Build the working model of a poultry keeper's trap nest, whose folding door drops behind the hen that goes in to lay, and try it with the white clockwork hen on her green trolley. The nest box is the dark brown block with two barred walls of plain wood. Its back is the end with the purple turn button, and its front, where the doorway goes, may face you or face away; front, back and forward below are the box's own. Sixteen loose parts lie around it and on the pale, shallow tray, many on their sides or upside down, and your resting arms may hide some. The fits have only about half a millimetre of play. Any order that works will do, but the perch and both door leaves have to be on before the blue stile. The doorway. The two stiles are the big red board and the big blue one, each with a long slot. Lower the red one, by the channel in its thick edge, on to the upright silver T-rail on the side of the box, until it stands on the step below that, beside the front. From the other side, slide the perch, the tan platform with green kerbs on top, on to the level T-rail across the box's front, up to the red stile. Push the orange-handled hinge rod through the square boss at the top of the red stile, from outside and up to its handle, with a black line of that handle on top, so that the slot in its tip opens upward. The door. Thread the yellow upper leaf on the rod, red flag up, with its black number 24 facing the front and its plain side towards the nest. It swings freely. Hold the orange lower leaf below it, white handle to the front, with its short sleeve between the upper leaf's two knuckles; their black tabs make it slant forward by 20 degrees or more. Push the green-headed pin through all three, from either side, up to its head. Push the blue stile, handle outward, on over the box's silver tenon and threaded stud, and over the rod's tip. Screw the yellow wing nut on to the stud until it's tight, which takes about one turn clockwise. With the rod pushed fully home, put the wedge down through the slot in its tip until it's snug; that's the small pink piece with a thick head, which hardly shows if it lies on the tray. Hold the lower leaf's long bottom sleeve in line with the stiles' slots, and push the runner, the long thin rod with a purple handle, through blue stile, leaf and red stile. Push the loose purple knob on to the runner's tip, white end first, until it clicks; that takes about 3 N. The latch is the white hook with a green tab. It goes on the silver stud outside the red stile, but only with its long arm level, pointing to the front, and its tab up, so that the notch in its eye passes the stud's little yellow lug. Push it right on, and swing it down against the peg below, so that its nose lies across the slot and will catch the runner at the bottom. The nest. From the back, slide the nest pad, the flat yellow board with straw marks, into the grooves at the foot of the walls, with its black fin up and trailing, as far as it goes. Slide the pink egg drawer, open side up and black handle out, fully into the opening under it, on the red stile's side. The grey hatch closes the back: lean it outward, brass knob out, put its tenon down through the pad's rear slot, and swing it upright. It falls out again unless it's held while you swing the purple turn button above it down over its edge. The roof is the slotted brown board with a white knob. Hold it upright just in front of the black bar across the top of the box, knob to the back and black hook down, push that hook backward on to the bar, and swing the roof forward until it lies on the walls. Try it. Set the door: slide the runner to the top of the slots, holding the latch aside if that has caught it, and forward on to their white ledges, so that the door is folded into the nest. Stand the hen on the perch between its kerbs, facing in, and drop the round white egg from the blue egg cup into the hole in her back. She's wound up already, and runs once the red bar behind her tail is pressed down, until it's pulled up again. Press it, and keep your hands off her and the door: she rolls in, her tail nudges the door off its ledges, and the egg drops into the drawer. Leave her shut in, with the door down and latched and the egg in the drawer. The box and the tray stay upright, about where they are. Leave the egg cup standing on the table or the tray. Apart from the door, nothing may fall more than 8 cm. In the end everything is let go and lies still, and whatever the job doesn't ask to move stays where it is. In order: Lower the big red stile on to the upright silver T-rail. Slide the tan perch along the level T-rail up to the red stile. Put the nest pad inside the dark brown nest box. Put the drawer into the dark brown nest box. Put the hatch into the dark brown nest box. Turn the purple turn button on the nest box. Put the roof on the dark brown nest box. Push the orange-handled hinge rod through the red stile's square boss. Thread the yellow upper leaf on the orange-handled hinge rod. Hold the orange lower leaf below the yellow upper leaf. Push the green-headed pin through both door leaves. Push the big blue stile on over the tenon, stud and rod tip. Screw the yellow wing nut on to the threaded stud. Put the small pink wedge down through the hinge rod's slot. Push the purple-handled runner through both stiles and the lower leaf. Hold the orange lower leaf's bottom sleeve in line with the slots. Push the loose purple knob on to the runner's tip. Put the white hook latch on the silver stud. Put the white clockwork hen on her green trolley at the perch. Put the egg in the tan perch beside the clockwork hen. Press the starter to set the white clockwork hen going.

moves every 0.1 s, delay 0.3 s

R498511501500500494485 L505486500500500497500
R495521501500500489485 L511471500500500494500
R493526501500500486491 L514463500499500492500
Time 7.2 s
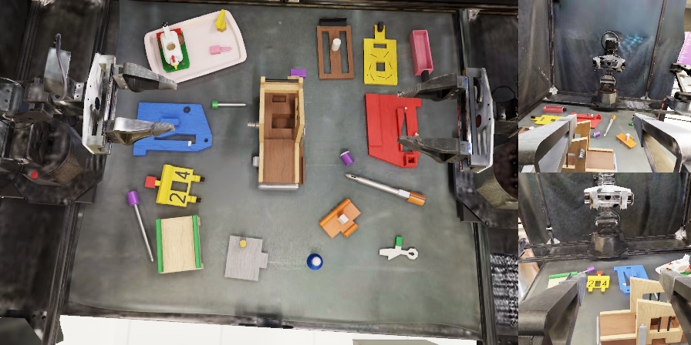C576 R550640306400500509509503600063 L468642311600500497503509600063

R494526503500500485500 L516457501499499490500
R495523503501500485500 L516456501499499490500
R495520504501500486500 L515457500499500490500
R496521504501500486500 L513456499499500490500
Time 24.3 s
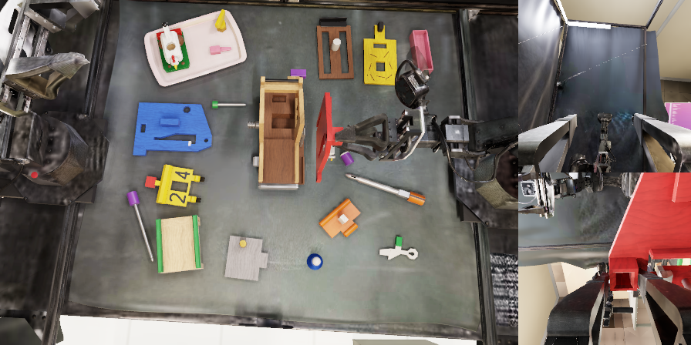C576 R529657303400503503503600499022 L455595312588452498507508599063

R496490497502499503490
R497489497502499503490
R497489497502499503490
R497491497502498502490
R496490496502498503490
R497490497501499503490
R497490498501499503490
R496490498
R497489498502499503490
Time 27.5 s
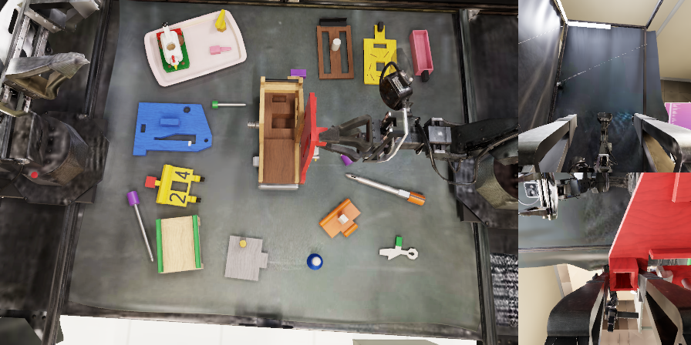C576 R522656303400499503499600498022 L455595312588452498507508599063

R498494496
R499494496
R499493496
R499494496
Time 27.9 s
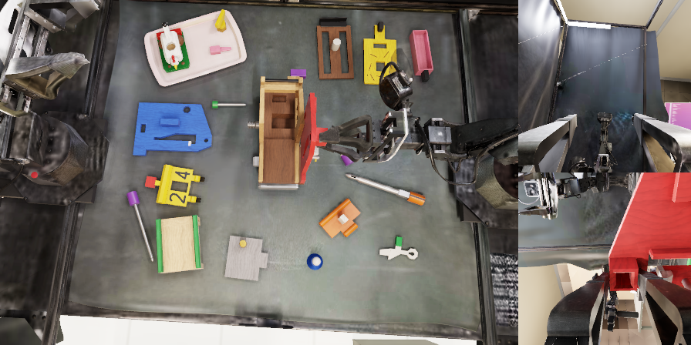C576 R522656303400499503499600498022 L455595312588452498507508599063

R499494496
R498492496
R499493496
R499494496
R499494496
R499494496
R499494496
R498493496
R499494496
R499494496
R499494496
R499494496
R498493496
R499494496
R499493496
R499489497
R499485498
R499487497502499502490
R498490497502499503490
R498493496502499503490
R498495495502499503490
R498497495
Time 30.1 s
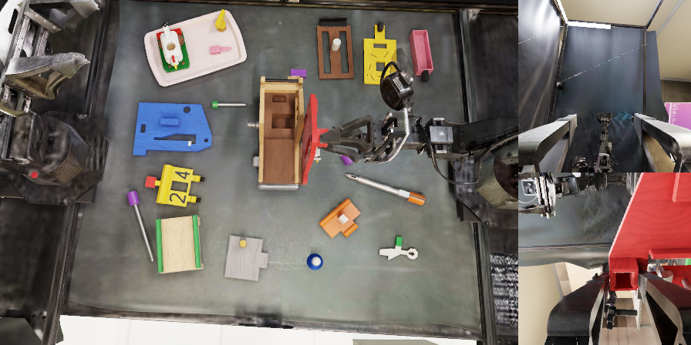C576 R523656302400500502500600498022 L455595312588452498507508599063

R498496494
R499495495
R499496495
R499495495
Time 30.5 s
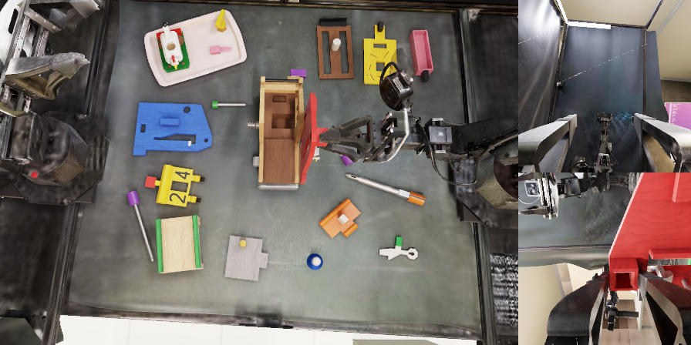C576 R522656302400499503499600498022 L455595312588452498507508599063

R499495495
R499496495
R499495495
R499495495501498502490
R499495495
R499495495
R499495496
R499495496
R499495496
R499495496
R499495496
R499495496
R499495496
R499495496
R499495496
R499496496
R499495496
R499495496
R499494496
R499495496
R499497496
R499498496
R499500496
R499500496
R499501496
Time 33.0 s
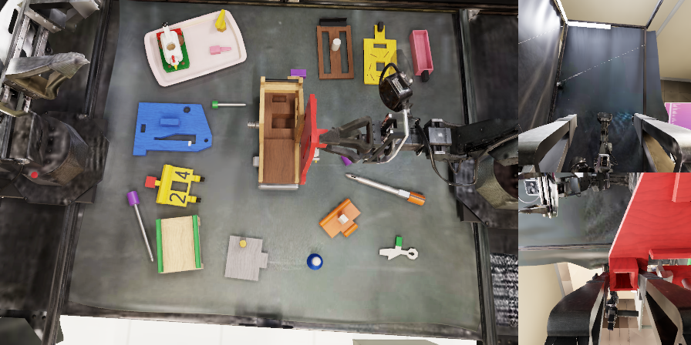C576 R522656302400499503499600498022 L455595312588452498507508599063

R500502496
R500503496
R499505496
R499506496
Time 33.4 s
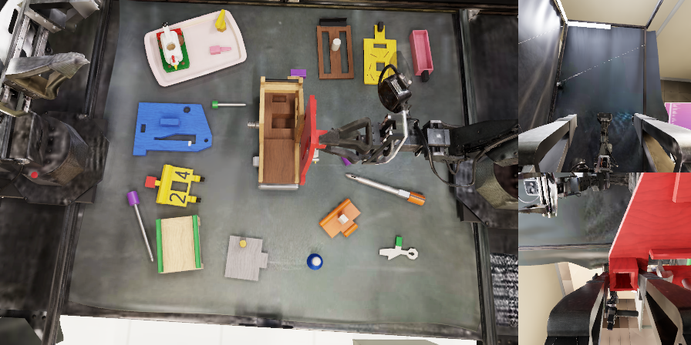C576 R522657302400498503498600499022 L455595312588452498507508599063

R500508496
R500500500500500500490
R500500500
hold
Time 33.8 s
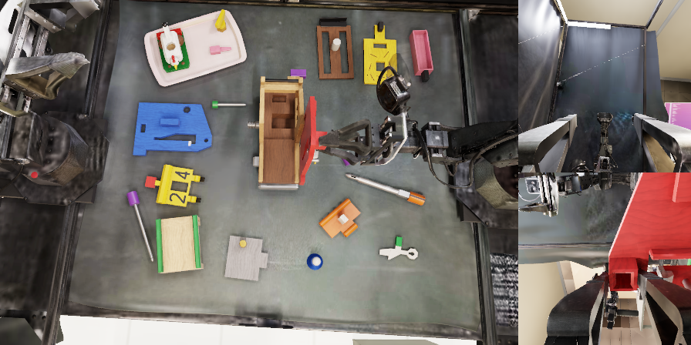C576 R522658302400496502496600499022 L455595312588452498507508599063

hold
hold
hold
hold
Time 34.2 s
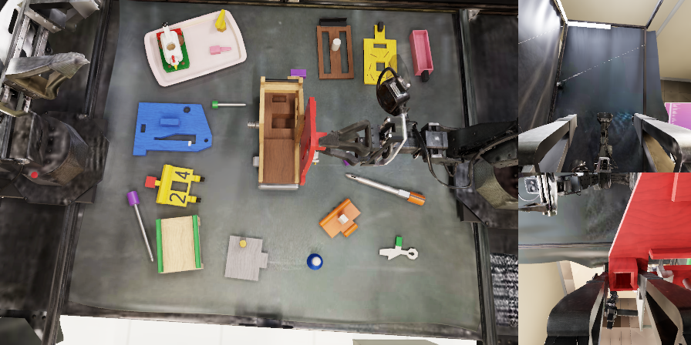C576 R522659302400497502497600499022 L455595312588452498507508599063

hold
R500501500
R499503499
R499504499
R500506499
R500505499500499500490
R500506499
R500507500
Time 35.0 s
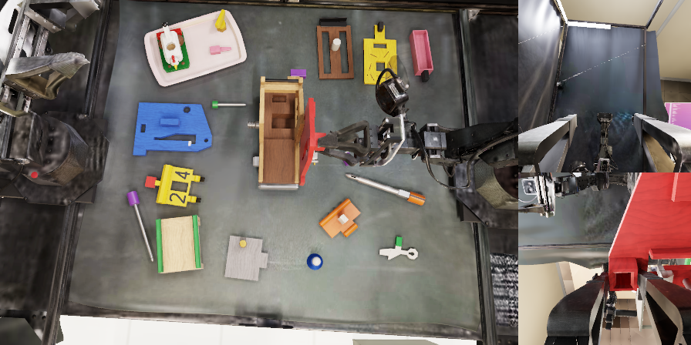C576 R522660302400497503497600498022 L455595312588452498507508599063

R500507500500499499490
R500505500
R500504500
R500504500
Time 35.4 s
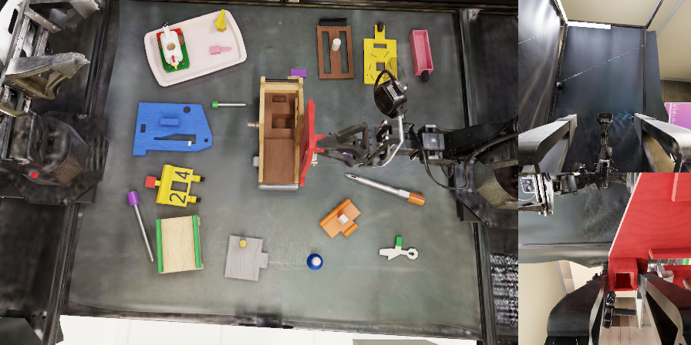C576 R522661301400497502497600499022 L455595312588452498507508599063

R500504500
R500503500
R501504500
R501503501
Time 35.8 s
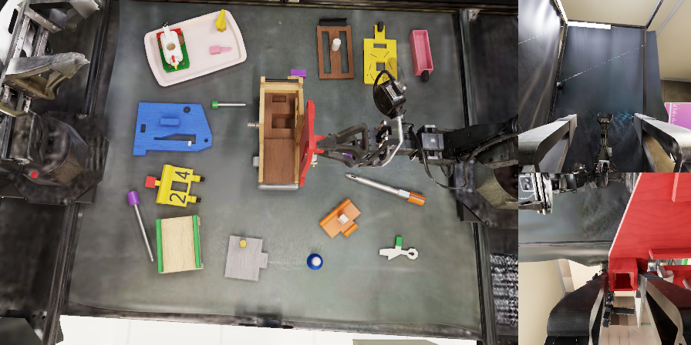C576 R522661301400497501497600499022 L455595312588452498507508599063

R501503500
R500504500
R501503500
R500503500500499500514
R501503501499500500508
R501503499500499499506
R501501500
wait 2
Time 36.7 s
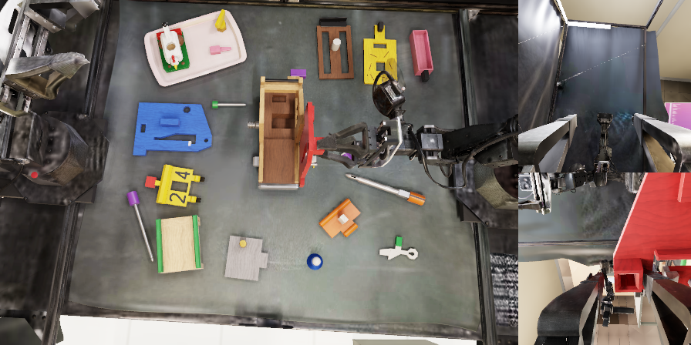C576 R522662301400498501498600499030 L455595312588452498507508599063

hold
hold
hold
hold
